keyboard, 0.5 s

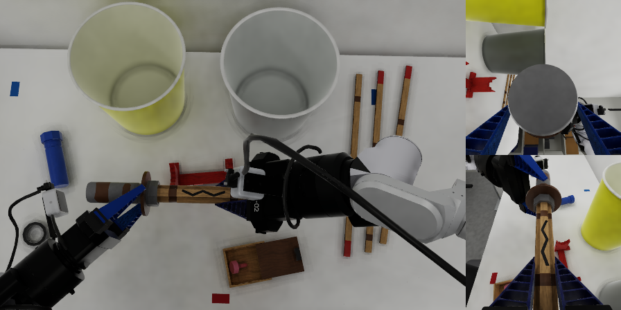R -20 813 133, -82 58 2, 2 0 100, 28. L -147 812 134, 72 0 70, 0 -100 0, 94. Camera 1034, 0 97 24, 100 0 0

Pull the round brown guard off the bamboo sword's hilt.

R> x16 L> d1 s1 x33
